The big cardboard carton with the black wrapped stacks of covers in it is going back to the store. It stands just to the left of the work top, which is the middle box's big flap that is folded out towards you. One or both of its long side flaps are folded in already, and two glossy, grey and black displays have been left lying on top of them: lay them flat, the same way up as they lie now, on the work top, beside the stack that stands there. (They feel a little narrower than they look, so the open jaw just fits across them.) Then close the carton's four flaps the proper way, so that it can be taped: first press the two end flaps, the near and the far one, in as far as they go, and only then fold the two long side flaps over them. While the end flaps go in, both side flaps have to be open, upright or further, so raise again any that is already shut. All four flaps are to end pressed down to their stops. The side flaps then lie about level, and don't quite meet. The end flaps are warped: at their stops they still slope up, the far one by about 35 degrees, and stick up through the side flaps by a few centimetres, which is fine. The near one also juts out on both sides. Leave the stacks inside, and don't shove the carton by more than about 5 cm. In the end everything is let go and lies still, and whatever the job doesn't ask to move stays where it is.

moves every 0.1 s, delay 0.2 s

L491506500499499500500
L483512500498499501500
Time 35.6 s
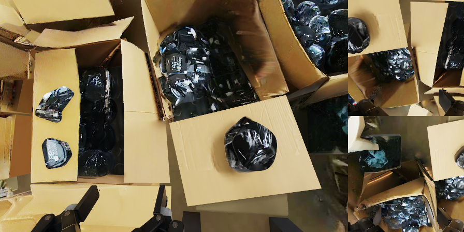C581 R621563231499588548400498503087 L479560234500587549400501499088

L464524500495497501500
L453532500494496502500
L441540500492494502500
L439542499492495502500
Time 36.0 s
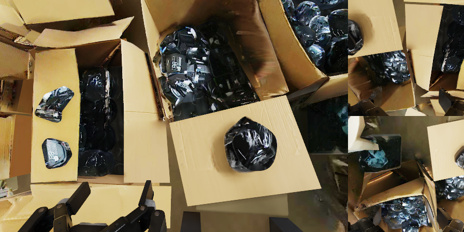C581 R621563231499588548400498503087 L469567234497589545400499496088

L437542499491495502500
L437542499492495502500
L437542500492495502500
L437543500492494502500
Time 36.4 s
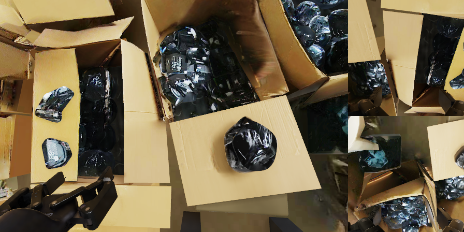C581 R621563231499588548400498503087 L446582234492593535401495490088

L437543499491495502500
L437541500492494503500
L436541499492495503500
L437541500492494503500
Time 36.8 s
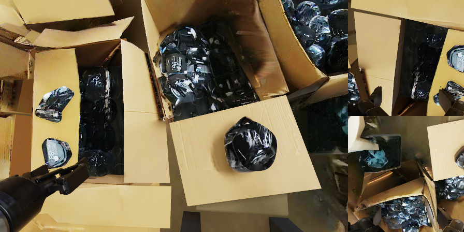C581 R621563231499588548400498503087 L423598235487596524402491483088

L436542500491495502500
L437542500492495502500
L436542500492495502500
L437541499492495502500
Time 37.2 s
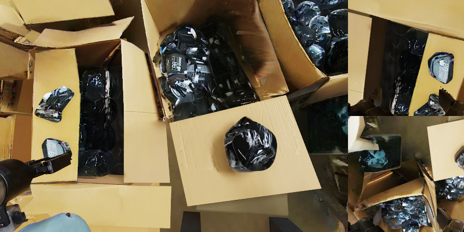C581 R621563231499588548400498503087 L400613235483598513404486478088

L439541500492495502500
L442542499492495502500
L456544500495496502500
L468546499497498501500
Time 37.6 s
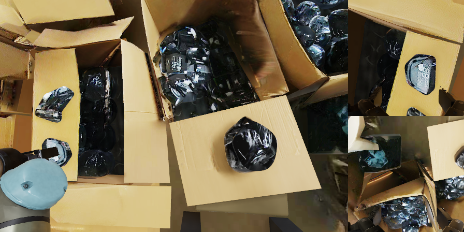C581 R621563231499588548400498503087 L378628236479598502406481473088

L484538499
L490531499
L496515500
L498507500
